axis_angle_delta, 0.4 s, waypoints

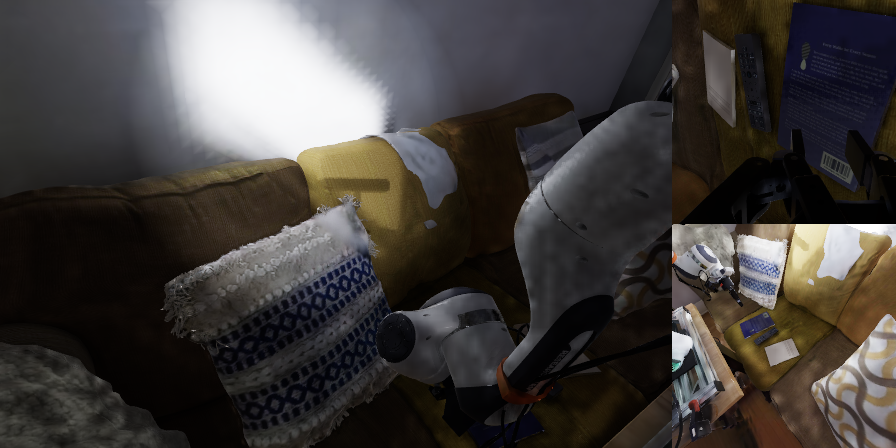R 331 205 309, -3 -70 -71, 3 71 -70, 36. Camera 71 738 999, 69 -45 -56, -50 -86 8

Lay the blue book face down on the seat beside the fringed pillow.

position: -2.0 -1.4 6.6; rotation: 1.00 0.02 0.02 9.3; gripper: 3.6
